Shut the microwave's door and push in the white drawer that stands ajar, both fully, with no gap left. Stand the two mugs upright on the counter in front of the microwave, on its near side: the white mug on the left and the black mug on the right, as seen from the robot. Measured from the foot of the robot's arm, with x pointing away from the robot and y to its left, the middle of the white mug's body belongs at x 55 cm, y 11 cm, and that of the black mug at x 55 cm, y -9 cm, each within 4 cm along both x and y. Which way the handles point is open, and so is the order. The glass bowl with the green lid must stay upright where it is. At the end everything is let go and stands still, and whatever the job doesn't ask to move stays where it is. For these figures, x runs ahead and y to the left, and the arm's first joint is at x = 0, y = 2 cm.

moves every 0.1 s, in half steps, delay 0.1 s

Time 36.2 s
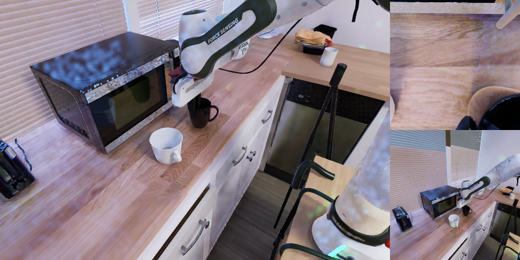C541 R497627415500600499557501582006e579509346

R509500494
R509500496
R509500496
R507500495
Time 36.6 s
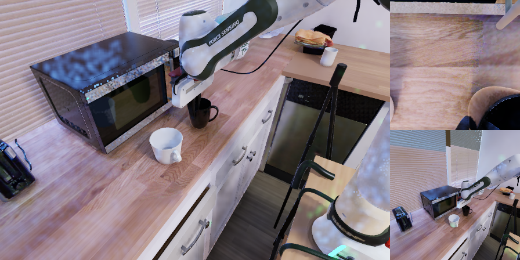C541 R497627415499600500556500583006e580509345

R507500495
R507500497
R505500497
hold
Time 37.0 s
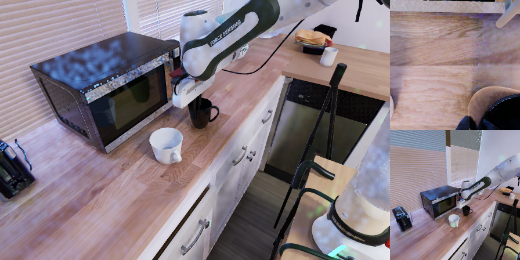C541 R498627415499600501556500583006e580508345

hold
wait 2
R500500498498500498540
R500500498498500498540
R500500500498500500540
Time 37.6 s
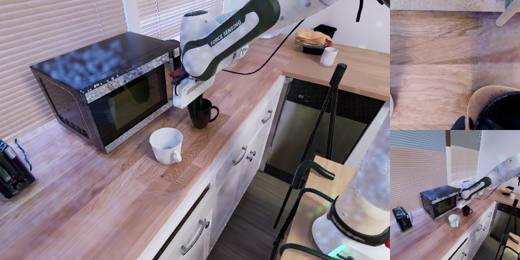C541 R499627414500600500556500583035e580508345

R498498502500500500540
R495498503500500500535
R495498503500500500519
R495498503500500500505
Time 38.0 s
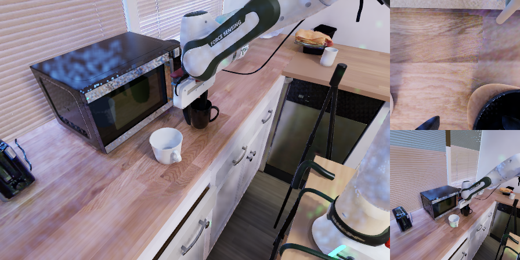C541 R499628414500600500556500583081e580508345

R495498503
R495498503
R496498501
R496478501
R498456502
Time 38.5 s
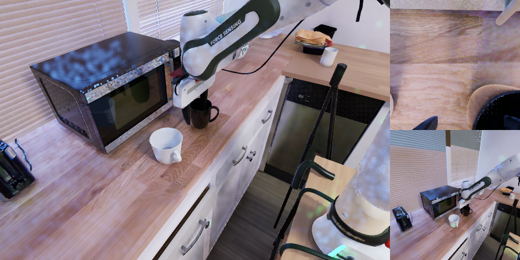C541 R498627414500600500556500583083e581508345

R496424497
R497396491
R495402448504500501500
R491416403508500501500
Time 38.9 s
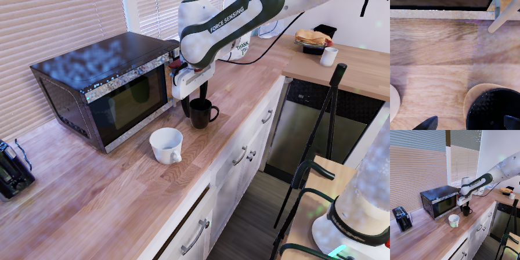C541 R498617415501600500556499583083e583507342

R488444355512502502500
R489466323516502501500
R496482310518502499500
R502488311520502500500
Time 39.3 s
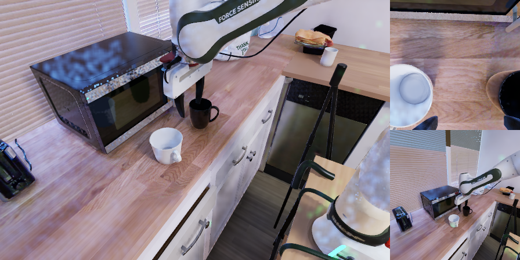C541 R494607396501600505556495583083e589504331

R502494320520502500500
R503496326522502502500
R500508329522502502500
R498516331522502502500
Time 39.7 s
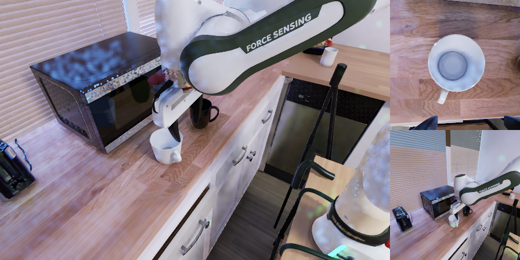C541 R492605368503599513556487582083e597503319

R497536337522502502500
R494550340520502502500
R493572348520502504500
R490586354518502503500
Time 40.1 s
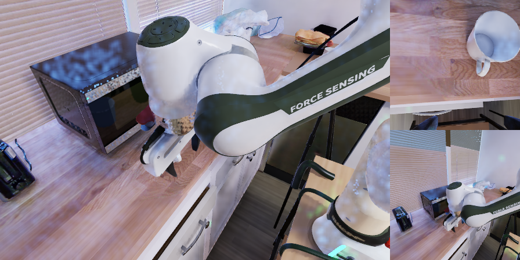C541 R491610342505597524557477579083e600503313

R485606367516502503500
R481622379512502502500
R479634401503500507500
R480640417494498509500
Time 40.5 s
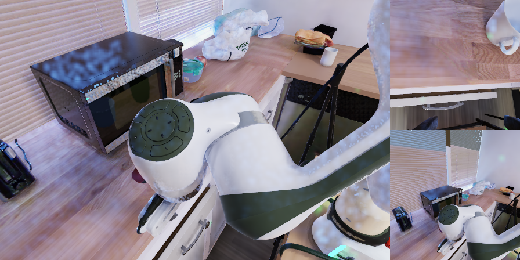C541 R492621323504593537558467575083e595504312

R488642441488498512500
R496642457486498512500
R502642466486498512500
R506642469486498512500
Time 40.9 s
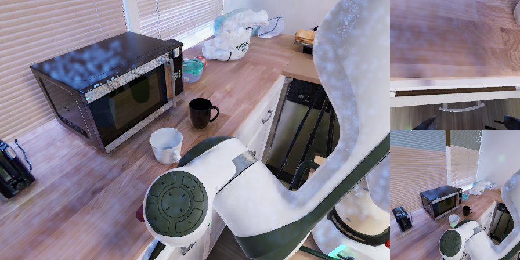C541 R490639316497592538558470576083e582505321

R508644469484498511500
R512646468482500511500
R512636466482500509500
R510626465484500507500
